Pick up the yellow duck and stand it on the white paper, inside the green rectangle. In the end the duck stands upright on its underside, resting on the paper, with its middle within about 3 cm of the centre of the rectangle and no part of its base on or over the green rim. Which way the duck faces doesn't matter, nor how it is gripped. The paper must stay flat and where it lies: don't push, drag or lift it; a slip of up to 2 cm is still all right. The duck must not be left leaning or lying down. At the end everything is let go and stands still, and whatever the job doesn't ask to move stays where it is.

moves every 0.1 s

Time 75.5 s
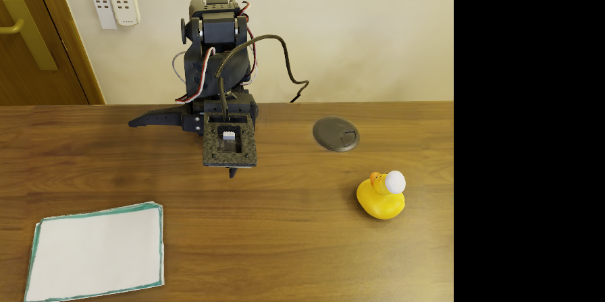C553 R496587301503590456600498504116

R510494492504497498500
R520488485509495497500
R527488484511492497488
R531490485509491499488
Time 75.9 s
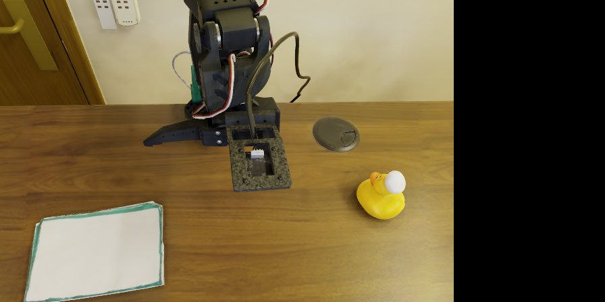C553 R504584296509594468599495511110

R532492486508491500491
R534493489506491500487
R537495493506490501489
R537495496506491502493
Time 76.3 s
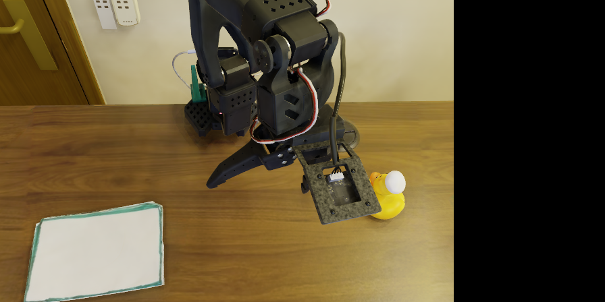C553 R518581291512597478597494524095

R522497498504495501500
R522499502503495502491
R531499506505493503491
R537498507505491504493
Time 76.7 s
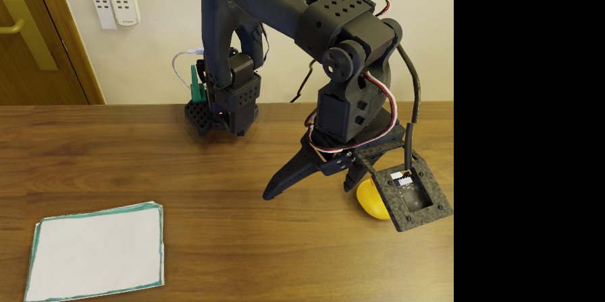C553 R529580291511598485594495532086

R521499504503495502500
R521500507502495502494
R529500512504494504495
R532500514504493504500
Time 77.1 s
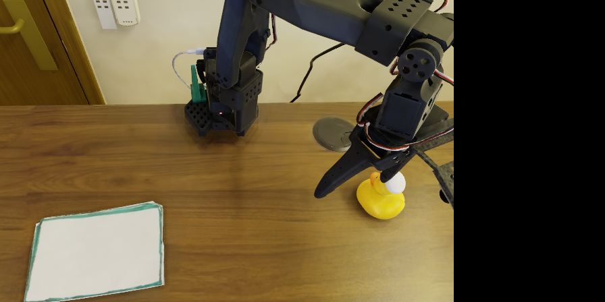C553 R539580294508599490592497540081

R520500509502496502500
R516501509501497502500
R515502512502497503500
R515502512502497503500
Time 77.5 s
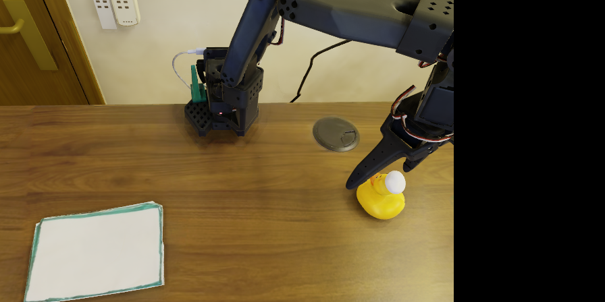C553 R546580298506600492590498544081

R512502509501498502500
R510502508501498501500
R508502507
R507501507501498502500
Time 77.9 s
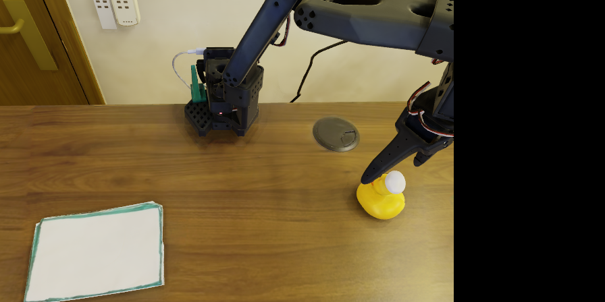C553 R550581300505600493589499546081

R507501507
R507501507
R506501506501499502500
R504501505
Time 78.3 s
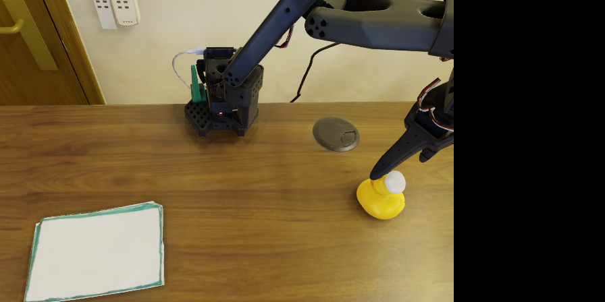C553 R552581301503600494588500548081

R502501503
R501501503
R501500503
R500500503
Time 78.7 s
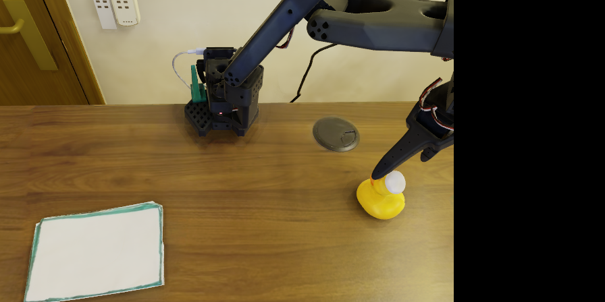C553 R552581301503600494588500548081

R500501503
R501501502
hold
hold
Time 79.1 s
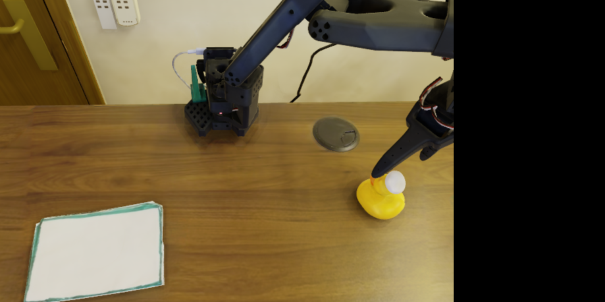C553 R553581302502600494588501548081

hold
R499512500
R499523500501500502500
R498527501501500503500
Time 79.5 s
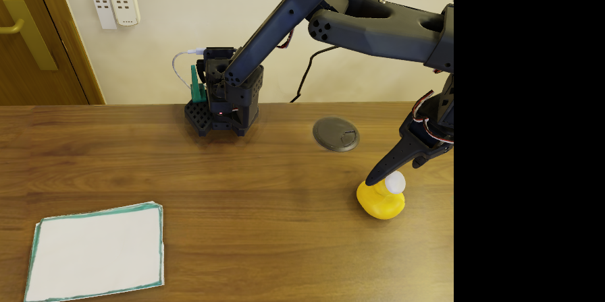C553 R552586302501600495588502548081

R499529501501500503500
R498525501501500502495
R499519501500500501495
R500513500500500500494
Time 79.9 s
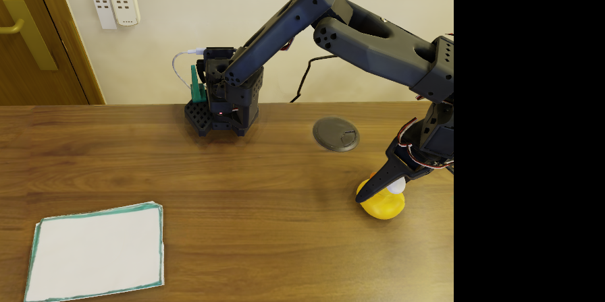C553 R552595302499600495588503548076

R500511500
R493506496500503500484
R486502493500506500485
R490501495500504500460
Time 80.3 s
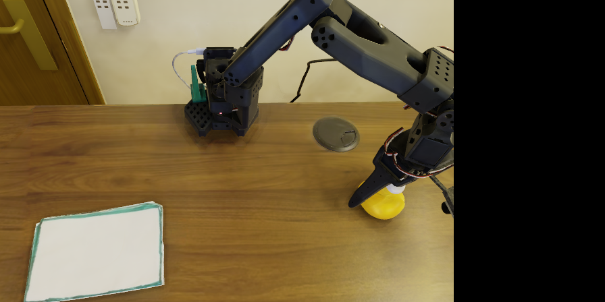C553 R549599302496600497589505545056

R497501498500502500460
R500499498500501499460
R500500498500501499460
R500500499500500499460
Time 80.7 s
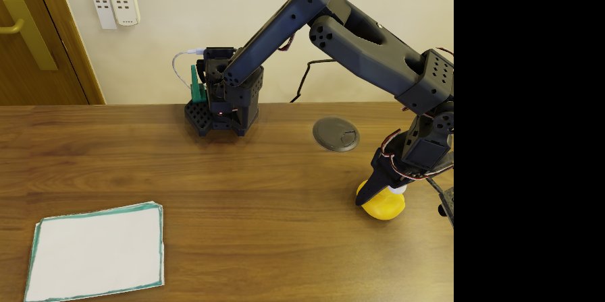C553 R548599301497600497590505544042

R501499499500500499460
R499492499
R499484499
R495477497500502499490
